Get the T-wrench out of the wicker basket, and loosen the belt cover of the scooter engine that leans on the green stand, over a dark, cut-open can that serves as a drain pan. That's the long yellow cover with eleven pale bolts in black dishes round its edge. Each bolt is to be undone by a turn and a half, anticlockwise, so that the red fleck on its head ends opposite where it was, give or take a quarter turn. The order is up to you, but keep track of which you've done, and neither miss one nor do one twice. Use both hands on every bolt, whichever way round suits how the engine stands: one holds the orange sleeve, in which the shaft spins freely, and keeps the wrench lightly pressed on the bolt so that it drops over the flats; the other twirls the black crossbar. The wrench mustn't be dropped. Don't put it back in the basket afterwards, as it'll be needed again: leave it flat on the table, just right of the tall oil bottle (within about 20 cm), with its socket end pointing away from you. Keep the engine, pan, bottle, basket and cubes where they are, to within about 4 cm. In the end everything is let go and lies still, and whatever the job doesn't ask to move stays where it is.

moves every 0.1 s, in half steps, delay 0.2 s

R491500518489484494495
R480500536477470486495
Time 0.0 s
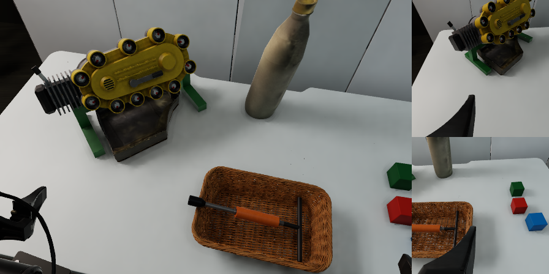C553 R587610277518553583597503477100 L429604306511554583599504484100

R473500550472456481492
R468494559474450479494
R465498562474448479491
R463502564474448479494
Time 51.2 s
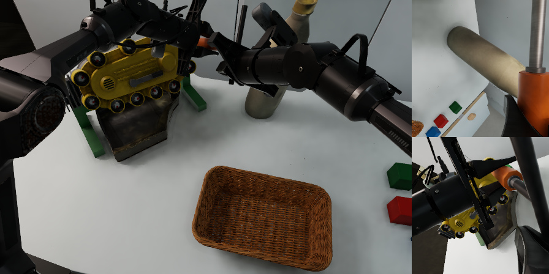C553 R514602371454559566574567492000 L511606399573555540519427566023

R526400595532514508500 L486504501499496504490
R471372573536502520500 L486506499500500508490
R412396517525484524500 L487508498502502510490
R370430468513470526500 L492508500501500508490
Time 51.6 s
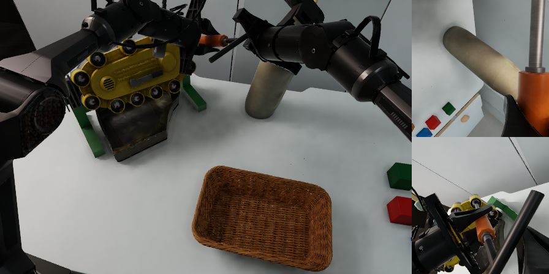C553 R525594386465553577575565489000 L511605400572555543515428567023

R365504422493464516500 L498508502
R383560396479464506500 L501506506
R452614405468478492500 L501504508500494500490
R510648421464492480500 L502502510500490498490
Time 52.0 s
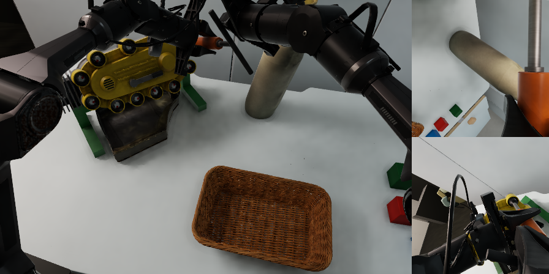C553 R509584382450544575568574503000 L509605399570558542520428566023

R574640472470512473500 L502498510499490494490
R619620514478524470500 L500496512499490492490
R632552565499532476500 L500494512497490493490
R641504600513536481500 L498492511497492493490
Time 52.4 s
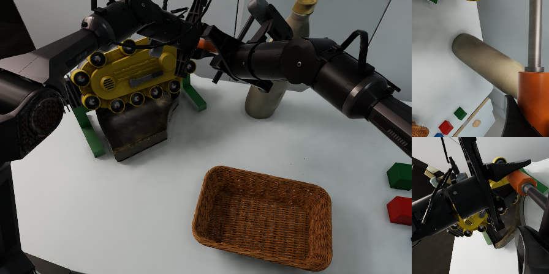C553 R509599370450557565572569495000 L510607398568560542523427565023

R599508559506524487500 L502488500497492493490
R552522506497510493500 L508484488497496494490
R534504465 L524474465
R534484445 L540460444
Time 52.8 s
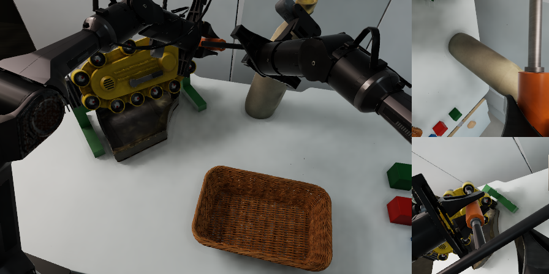C553 R526602378465561571577562485000 L510606399568558544520427566023

R546462430505494505500 L547452438497500493490
R552454421508490511500 L554444431494502489490
R549456428503494506500 L548444440493502487490
R541458437497502496500 L541450449493504487490
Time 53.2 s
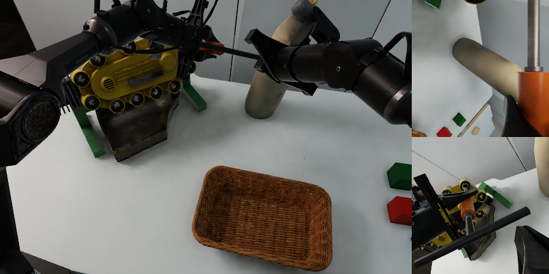C553 R531598369463560571577563487000 L510606397564561547522427564023

R480432467502500500500 L511446451497504484490
R419406493507496507500 L485438444499504482490
R376384513514494512500 L463428446502502479490
R364386524512496510500 L456418451504502477490
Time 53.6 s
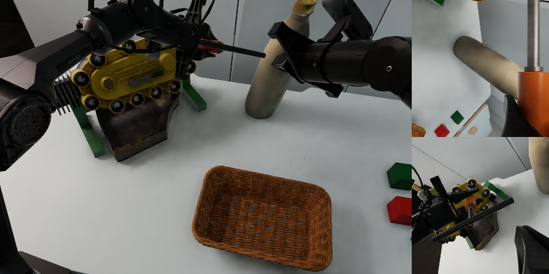C553 R533586360460557572575566490000 L507603394563561548520428566023

R379422549514498510500 L473440477504502479490
R398452572516498511500 L489466498503504481490
R438488561510500508500 L515478495499508484490
R471506538 L521482494500506488490
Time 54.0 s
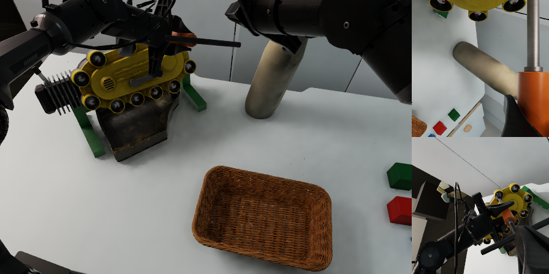C553 R511565365452545575569572500000 L495597391565557551514425565023

R491510516 L524484496500504492490
R498506511 L526484495500504492490
R498506509 L526484495500502492490
R498506509 L526484495500502492490
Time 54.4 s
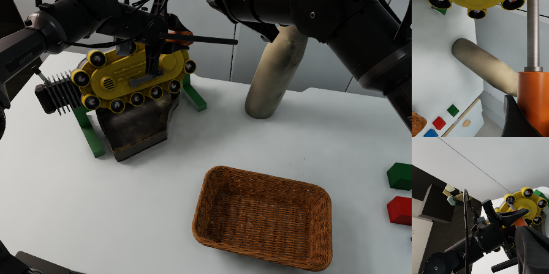C553 R506565370451542576567574502000 L494596391567555550514425565023

R498506509 L524486496500502492490
R499506506 L522486496500502492490
R499504504 L519488494501504494490
L517490491
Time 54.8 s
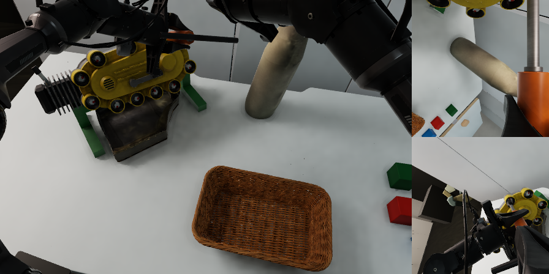C553 R505565371451542577567574502000 L495596392567554550512425565023

L514486487
L512488486
L510492486
L508494488
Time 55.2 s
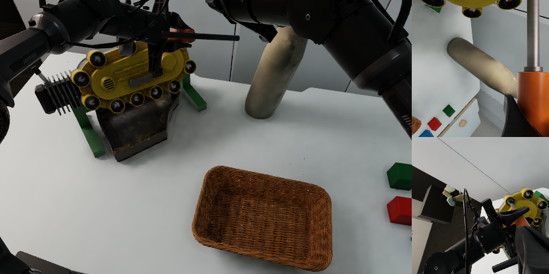C553 R505566371452542577567574502000 L496596393568553551511424564023

L504494491
L501494494
L500496498
hold
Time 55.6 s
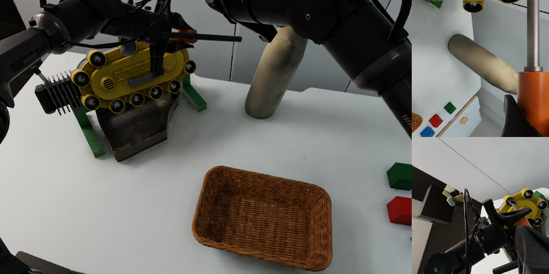C553 R505566371452542577567574502000 L497595392569553549512424564023

hold
hold
R496502503 L500504502499494504490
R492502510502500502500 L501506504500490508490
R487510517 L497508507501492506490
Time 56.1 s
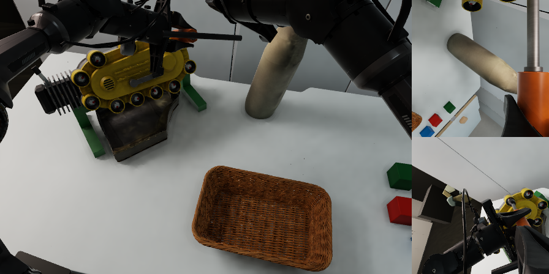C553 R505566371452542577567574502000 L497595391569553549511424564023

R483514519504500501500 L492506514503494506490
R484516521 L489502516505496503490
R484514521504500501500 L487504517505498503490
R485512519503500504500 L487504517505498503490
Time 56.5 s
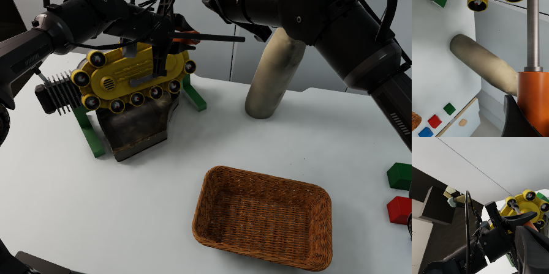C553 R503567374451541577567574503000 L498596391567555550511426567023

R489508516505500503500 L490504514505498503490
R488506514507500507500 L490504514
R490506514510500508500 L492506514
R488516521510500508500 L489508518
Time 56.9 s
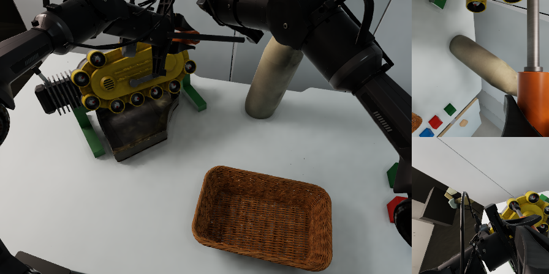C553 R501570377451538578566575505000 L497596391567555550512426566023

R486520525507500507500 L488512521
R477520521503496506500 L486514523
R470522514499494504500 L486516523
R470516502498490502500 L486518523
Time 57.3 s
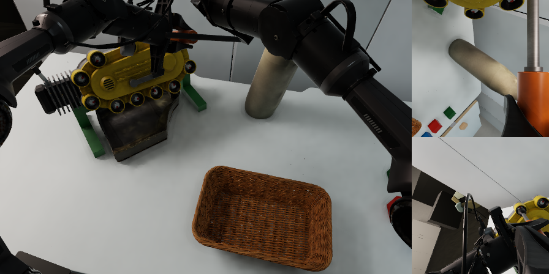C553 R499571380449532580563577509000 L496597393566555551512425565023

R471508489499490504500 L484520523
R479500488499492504500 L484520521
R486498490 L485520519
R493500493 L483522519501496506490
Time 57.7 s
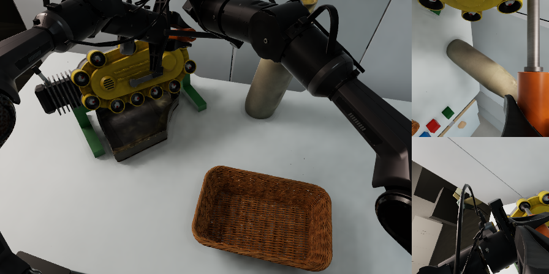C553 R494574382446532578561578511000 L495597395568553551511425565023

R495500495 L483522517501496506490
R497500494 L483522517501496506490
R497500494 L483520517501496506490
R497500496 L483520517501496506490
R497500496 L483518517501496504490
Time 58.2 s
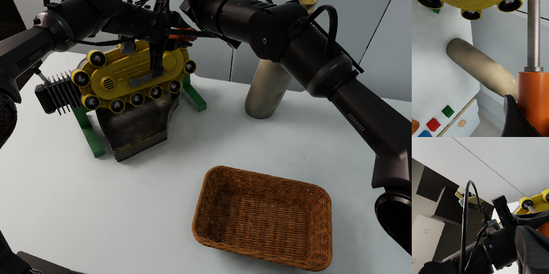C553 R494574381445531577561579512000 L496597395568553550511425565023

L483518517501496504490
L483518517501496504490
L483518515501496504490
L483518515501494504490
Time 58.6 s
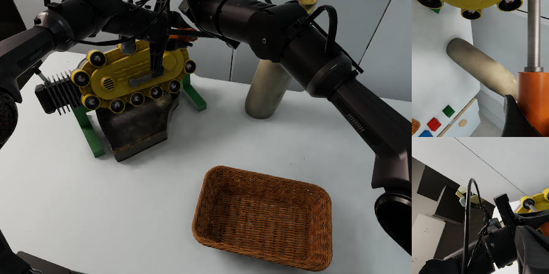C553 R493574381444531577560579512000 L496597395568553550511425565023

L481518516501494504490
L481518516501494504490
L483516515501494504490
L483516515501494504490
L483516515501494504490
R481514477496492499500 L488514512501494504490
R461530454489482498500 L493510507501494504490
R460552438482478493500 L493510507501494504490
R467568433478480490500 L491510508501494504490
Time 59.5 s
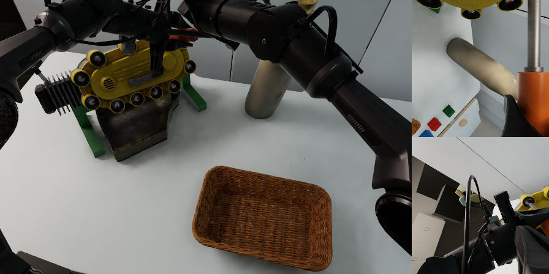C553 R492575379443533575561579512000 L496597395568553550511425565023

R501596439470488481500 L492510510
R526626442463496474500 L492508510498494500490
R572628474465512468500 L490506510498494500490
R611616504471528465500 L490506510498494500490
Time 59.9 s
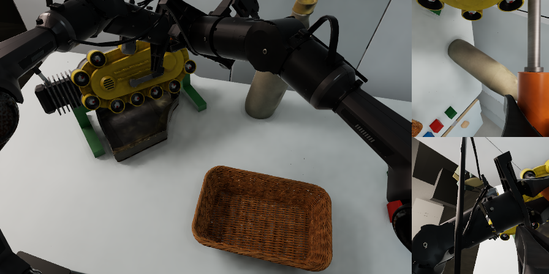C553 R489583369438542566563577509000 L496598395568554550513424564023

R630560551494538469500 L490506510500494500490
R643516587509546474500 L488504510500494498490
R607454606529540491500 L485504509498494500490
R568406611542530504500 L485506507
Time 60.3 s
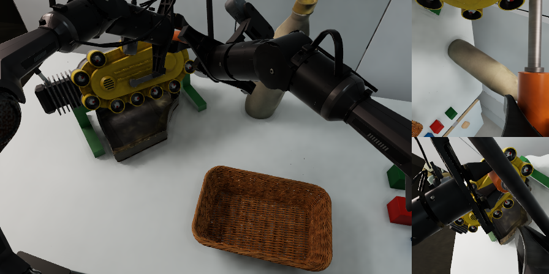C553 R499595366450558565573568495000 L497598395568554550514424564023

R492382579543508520500 L488504500
R439366552541490533500 L489506498
R396398499526472532500 L491508498
R368432456514460530500 L495510497
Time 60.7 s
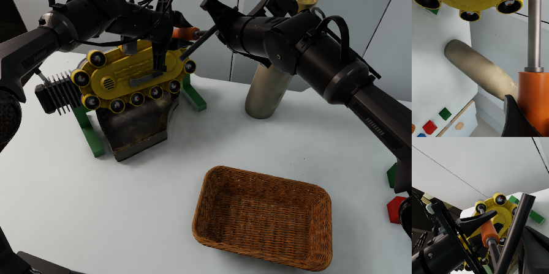C553 R510586383463546581573569494000 L496597397567553552508425565023

R373494418495458517500 L502512498503502506490
R386546393479458506500 L502510502
R453602403465474488500 L505506505
R507640419457488476500 L503502507497496494490
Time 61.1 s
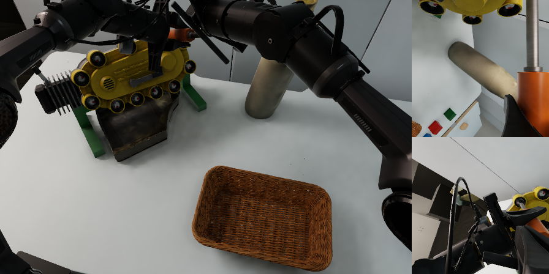C553 R494577378444536575563577510000 L495598395566555551513425564023

R571638466463512466500 L504500509497494494490
R613620507473528462500 L504498509497494493490
R628560555494540471500 L502498510497494493490
R639514592512546475500 L500496508497492493490
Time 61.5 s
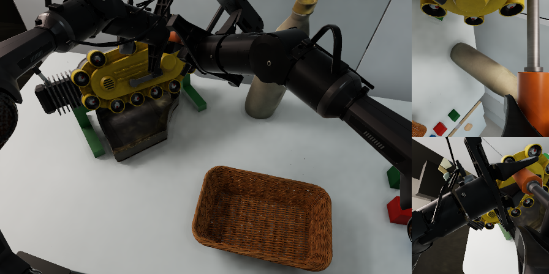C553 R494591366443552564569573502000 L495599395566556550516424563023

R602452609529538492500 L498494509497492493490
R562404611540528507500 L498496509497494493490
R542434563525516505500 L501494496497496496490
R539478511510508498500 L508490486
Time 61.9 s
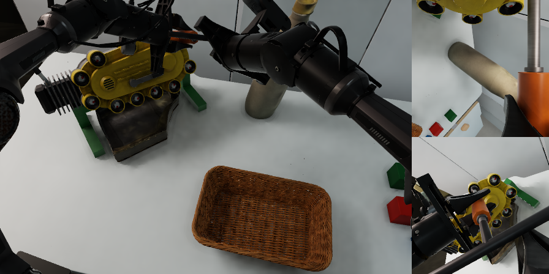C553 R508594374461556573576565490000 L496599396566555551513424564023

R541490470 L520478466
R545478449497500496500 L533462447
R563442413494498499500 L537454438497498494490
R577418380489494498500 L542448429496502491490
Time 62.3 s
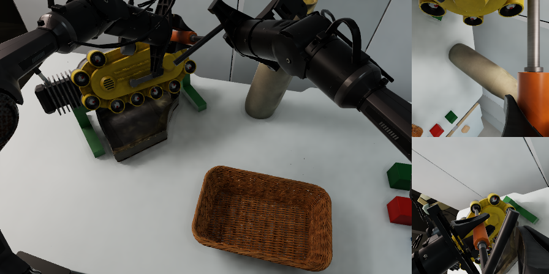C553 R515587378466550580575566491000 L495599395564556552514424564023

R502418392491488504500 L509452417496504489490
R421430417498484509500 L475464409496506489490
R359452443502486510500 L448474410498508490490
R339462455503494507500 L441474413500510490490
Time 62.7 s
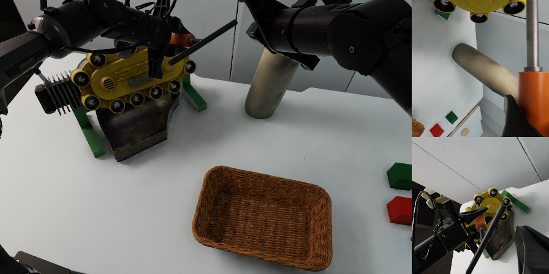C553 R522575363463552577574566491000 L495597390562557554513425565023

R359476498508494511500 L463482446502510489490
R382486532513492516500 L489488476502512489490
R432496539510494512500 L516486487500512488490
R467500529507498507500 L520486488498508490490
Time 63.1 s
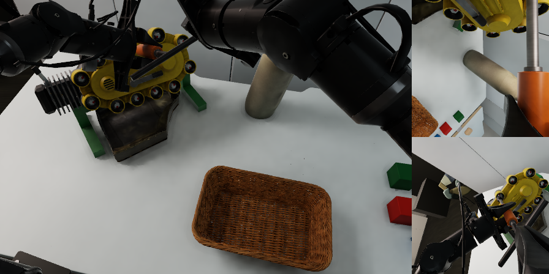C553 R494566355452546575570572501000 L479597382561557555512425565023

R492498514 L522488488499506492490
R500494508 L524488489499506494490
R501496508 L524488489499506494490
R501498508 L524488489499504492490
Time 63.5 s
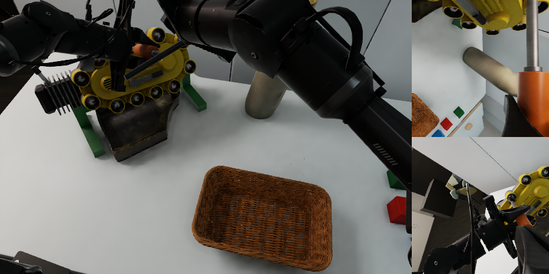C553 R488566359449542575567574504000 L478597381563556553512425565022

R501498508 L522488490499504494490
R501500506 L522488490499504494490
R501502504 L520488488501504496490
R501502504 L517488491501504496490
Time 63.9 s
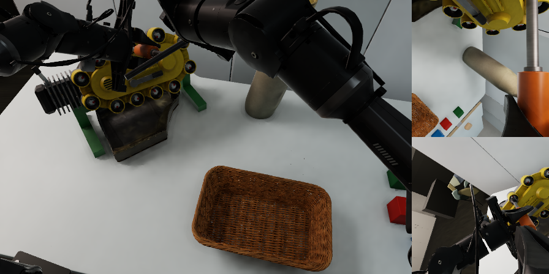C553 R488565359448541575566575505000 L478597381564556553511425565022

L513490492
L507492493
L503494495
L503494495
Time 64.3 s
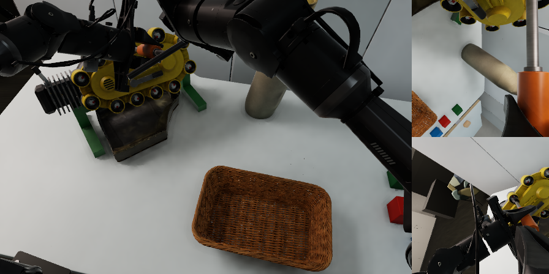C553 R487566359448541575566575505000 L480597381565555553510425565022

L501496496
L501496496
hold
hold
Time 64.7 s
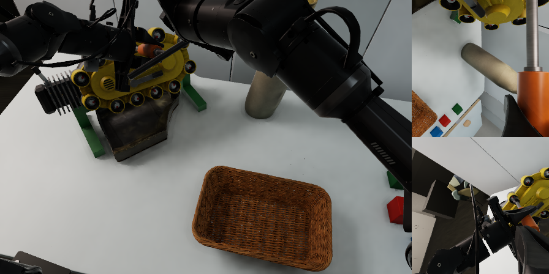C553 R488566359449541575566575505000 L480596381565554553511424565022

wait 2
R497506507 L498502500498496502490
R496510513502500502500 L496502503501494506490
R491514518 L495504505501494504490
R488516523503500504500 L490504512501494504490
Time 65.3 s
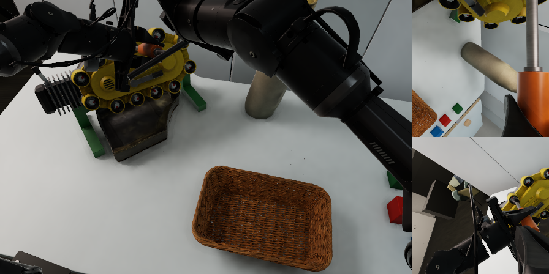C553 R488566360449541576566575505000 L481596380565554552511424565022

R484520523 L488506514
R484520523502500502500 L486506515
R487514519505500503500 L488506514
R489508516505498505500 L490506514
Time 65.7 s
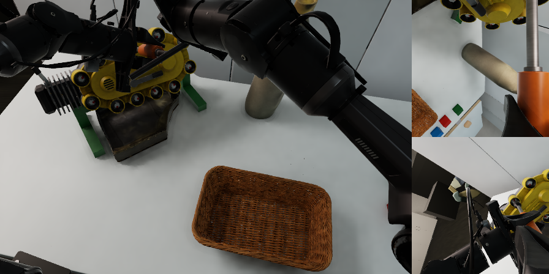C553 R486569364448539576566575506000 L481596380564555553511425565022

R488508514507498507500 L490506514
R488514514507498507500 L490506514
R483520519508496509500 L487510519
R482524524508496509500 L484512523
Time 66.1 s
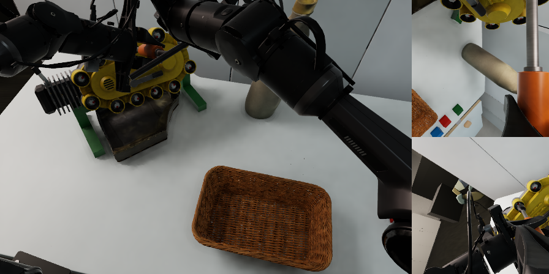C553 R484570367447535577563577509000 L481596380564555553511425565022

R473522519505494507500 L482514526
R465522511501492504500 L484512525
R465518496496490503500 L485512527
R467510486496488503500 L483516528
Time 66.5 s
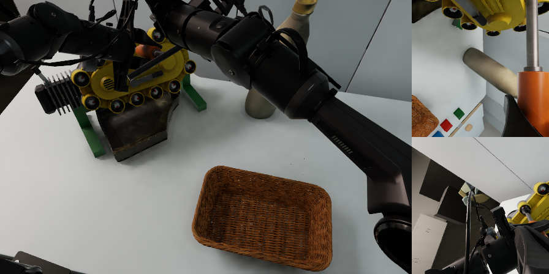C553 R481573371445529578560579513000 L479598383563556553512425565022

R477500484499490504500 L486512521
R483496487500494502500 L487514519
R488496490 L487514519
R490498490 L487514517
